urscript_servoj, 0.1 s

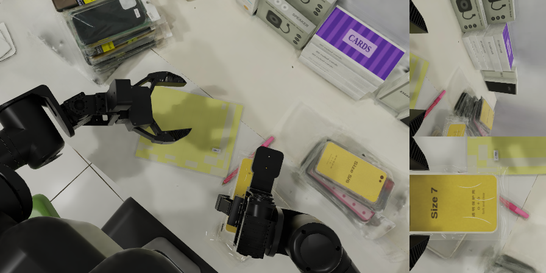R joints -38 -35 73 -118 -126 41 -87, 246 -39 89, 11 5 -99, 42 -91 0, 82. L joints 37 34 2 -116 17 0 -28, 333 181 125, 68 -65 -34, -69 -72 1, 94. Camera 194 35 1025, 12 10 -99, 64 -77 0
servoj([-0.6697, -0.6064, 1.2823, -2.0573, -2.2047, 0.7125, -1.5222]) # right
rq_move(34) # right
servoj([0.6515, 0.5948, 0.0267, -2.0321, 0.3005, -0.0085, -0.4843]) # left
rq_move(0) # left

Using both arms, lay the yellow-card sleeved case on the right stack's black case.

servoj([-0.8791, -0.5432, 1.4069, -1.9627, -2.2642, 0.9068, -1.4093]) # right
rq_move(76) # right
servoj([0.5683, 0.7008, -0.0047, -2.0067, 0.3204, -0.0097, -0.6521]) # left
